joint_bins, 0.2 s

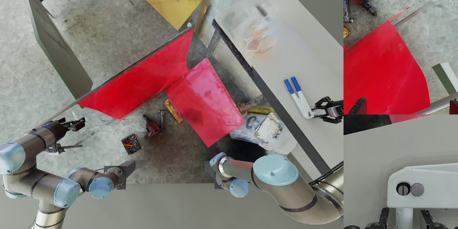R joints 34 -82 78 -86 -90 16, 420 -780 810, 0 1 -100, 95 32 0, 36. L joints 73 -127 113 -104 -83 -15, 373 460 880, 48 0 -88, -1 100 -1, 88. Camera 290 11 1568, 15 -2 -99, 0 -100 2

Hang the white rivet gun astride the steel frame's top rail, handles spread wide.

128 128 128 128 128 129 0 128 128 128 128 128 128 255
